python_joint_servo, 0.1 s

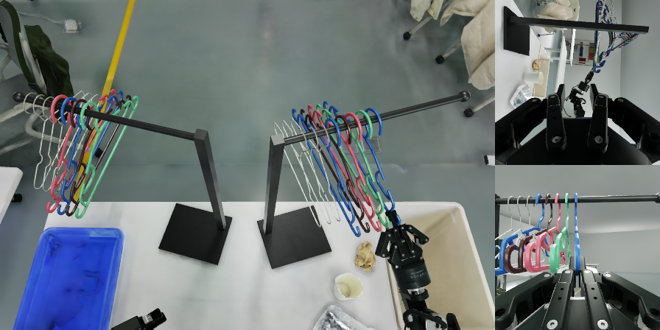R joints 6 -34 74 72 62 40 -26, 461 -348 429, 86 30 41, 33 -94 0, 6. L joints 26 52 -70 -107 -123 34 38, 242 193 338, 55 -83 -5, 8 0 100, 40. Camera 159 -25 1223, 48 2 -88, 2 -100 -1
right.servo_j([0.112, -0.598, 1.290, 1.262, 1.089, 0.704, -0.456])
right.gripper.move(0.006)
left.servo_j([0.462, 0.912, -1.220, -1.863, -2.148, 0.587, 0.669])
left.gripper.move(0.040)

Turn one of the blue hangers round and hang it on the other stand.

right.servo_j([0.103, -0.612, 1.294, 1.279, 1.091, 0.695, -0.446])
right.gripper.move(0.000)
